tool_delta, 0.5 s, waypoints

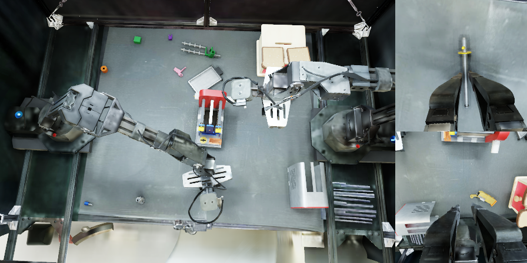R 182 776 269, -9 100 1, 5 0 100, 16. L 42 1022 84, 18 94 -30, -98 14 -16, 7. Camera 1035, -1 97 26, 100 1 0

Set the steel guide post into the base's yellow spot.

R552464449501514457499 L522490423512490537493
